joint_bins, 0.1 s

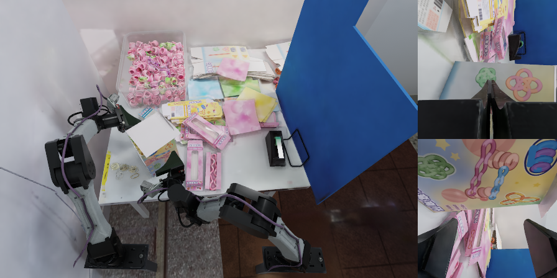R joints 69 128 65 59 40 -78, 320 132 123, 88 47 -6, 12 -11 99, 87. L joints 16 128 93 -16 67 -25, 500 286 124, 50 -81 -31, -10 -40 91, 0. Camera -82 -12 925, 53 1 -85, 2 -100 0

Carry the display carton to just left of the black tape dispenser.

128 128 128 128 128 128 255 128 128 128 128 128 128 0
